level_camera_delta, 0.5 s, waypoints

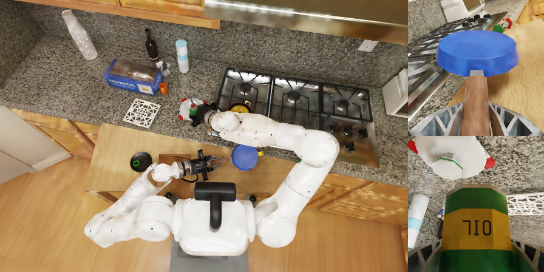R -57 902 626, -50 58 64, -70 16 -69, 50. L 64 1041 414, 91 30 28, 19 31 -93, 22. Camera 1102, -1 88 47, 100 1 0

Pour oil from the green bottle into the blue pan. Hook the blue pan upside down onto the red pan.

R520440520507500489458 L500485525522503501478
